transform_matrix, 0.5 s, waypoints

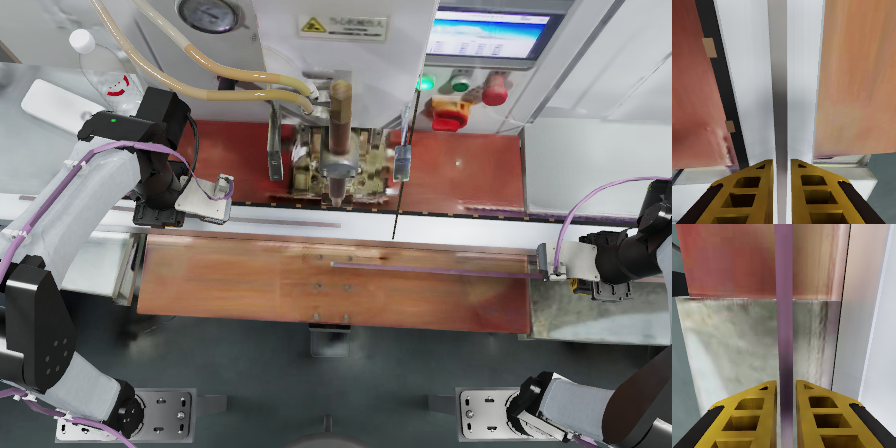R 205 -393 56, 1 17 -99, 100 -5 0, 7. L 309 240 68, -3 3 -100, -100 9 3, 7. Camera 37 -8 877, 30 -1 -95, 0 -100 1
right matrix: 0.046 0.999 0.012 0.205 0.985 -0.048 0.168 -0.393 0.168 0.004 -0.986 0.056; gripper: 0.007
left matrix: -0.086 -0.996 -0.032 0.309 -0.996 0.085 0.033 0.240 -0.030 0.035 -0.999 0.068; gripper: 0.007

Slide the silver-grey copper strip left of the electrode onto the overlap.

right matrix: 0.045 0.999 0.012 0.205 0.984 -0.047 0.170 -0.392 0.171 0.004 -0.985 0.056; gripper: 0.000
left matrix: -0.083 -0.997 -0.004 0.319 -0.996 0.082 0.037 0.240 -0.036 0.007 -0.999 0.072; gripper: 0.000
